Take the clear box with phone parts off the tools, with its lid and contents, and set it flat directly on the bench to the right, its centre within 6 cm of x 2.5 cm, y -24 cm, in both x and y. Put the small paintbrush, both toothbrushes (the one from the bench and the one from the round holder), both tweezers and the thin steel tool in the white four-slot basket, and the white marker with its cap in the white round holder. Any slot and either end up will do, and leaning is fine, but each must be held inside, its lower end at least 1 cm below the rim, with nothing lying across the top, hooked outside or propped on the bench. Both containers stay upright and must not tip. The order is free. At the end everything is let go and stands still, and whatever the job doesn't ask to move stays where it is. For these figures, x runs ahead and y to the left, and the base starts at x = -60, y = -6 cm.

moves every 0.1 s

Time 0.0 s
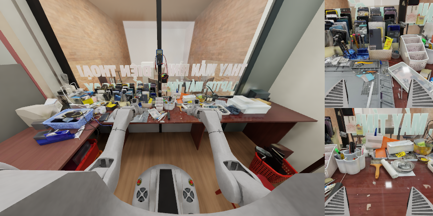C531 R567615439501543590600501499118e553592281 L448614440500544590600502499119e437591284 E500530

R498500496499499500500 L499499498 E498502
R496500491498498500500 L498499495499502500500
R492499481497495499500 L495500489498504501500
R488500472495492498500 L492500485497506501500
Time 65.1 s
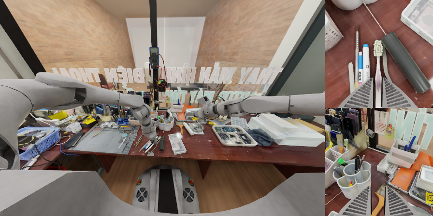C530 R558606406457558569585500553025e638530277 L489653371514598517579499439014e427516319 E500530

L502501501500500500495
L501501501500500500495
L501501500500500500495
L501501500500500500495
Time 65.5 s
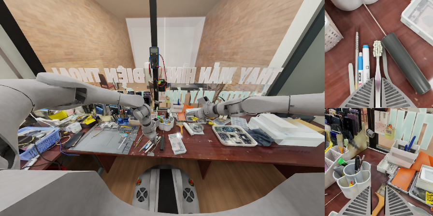C530 R558606406457558569585500553025e638530277 L489653371514598517579499439010e427516320 E500530

L500501500500500500495
L500498500500500500506
L500496499
L499487499
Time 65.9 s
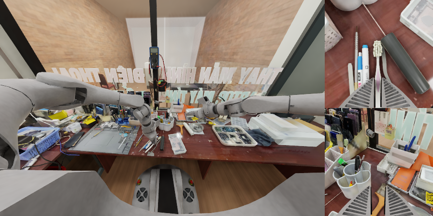C530 R558606406457558569585500553025e638530278 L489652371514598517579499439010e427516319 E500530

L498478499
L498478500
L498483500
L499490500
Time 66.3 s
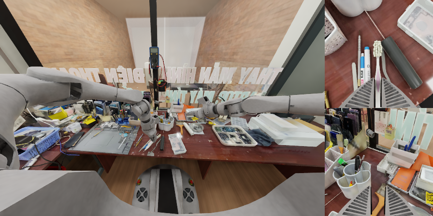C530 R558606406457558569585500553025e638530278 L489645370515597517579499439010e425512318 E500530

L499495500
L499498500
L499498500
L499498500
hold
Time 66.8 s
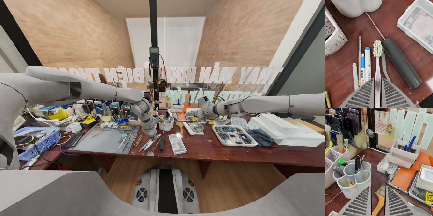C530 R558606406457558569585500553025e638530278 L489645370514598517579499439010e425512318 E500530

hold
hold
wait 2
L499497503502499499500
L498494506504498498500
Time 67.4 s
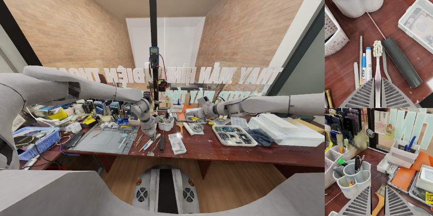C530 R558606406457558569585500553025e638530278 L488644371515597518580499439010e423511317 E500530

L498487514509497495500
L497481521514495493500
L495478523515494492500
L495478523515494491500
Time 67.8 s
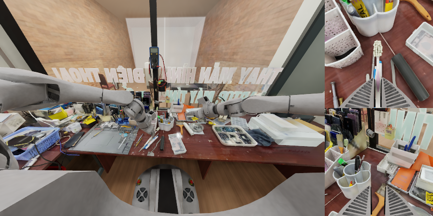C530 R558606406457558569585500553025e638530278 L486636379521590537583503445010e412512310 E500530

L494478522515493491500
L494479521515493491500
L495479521515494491500
L494479520515494491500
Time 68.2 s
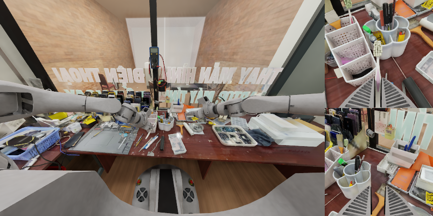C530 R558606406457558569585500553025e638530278 L484627388527578556587505452010e402515301 E500530

L494480519515494491500
L494481519514494491500
L494483519514493491500
L494483519515493491500e493522489
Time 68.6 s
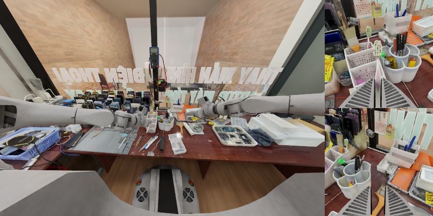C530 R558606406457558569585500553025e638530278 L481616399529557577592504462010e397522294 E500530

L495485518514494491500e496524492
L494489516514495491500
L493489518514494491500
L494488518514494491500
